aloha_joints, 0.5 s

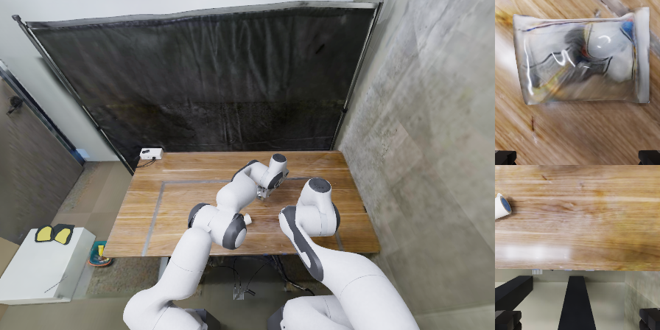R joints 0 -39 0 -159 0 120 44, 326 -248 319, 0 0 -100, 2 -100 0, 78. L joints -28 58 -11 -65 11 122 -39, 628 -186 105, -1 0 -100, 71 -71 -1, 78. Camera -52 6 1165, 64 -3 -77, -4 -100 2
[-0.488, 1.014, -0.188, -1.131, 0.185, 2.123, -0.687, 1.00, 0.004, -0.686, 0.000, -2.779, -0.006, 2.094, 0.775, 1.00]

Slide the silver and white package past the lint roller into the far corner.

[-0.504, 1.161, -0.166, -1.052, 0.185, 2.193, -0.689, 1.00, 0.004, -0.686, 0.000, -2.779, -0.006, 2.094, 0.775, 1.00]
